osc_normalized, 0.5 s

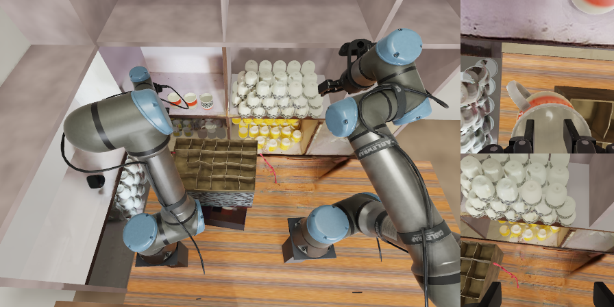R 378 -357 419, 48 1 -88, 3 -100 1, 88. L 579 347 66, 6 0 -100, 0 -100 0, 32. Camera -199 0 1020, 51 0 -86, -4 -100 -2

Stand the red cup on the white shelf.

[0.000, 0.000, 0.000, 0.000, 0.000, 0.000, -1.00, 0.716, 0.109, 0.018, -0.011, -0.005, 0.000, -0.15]
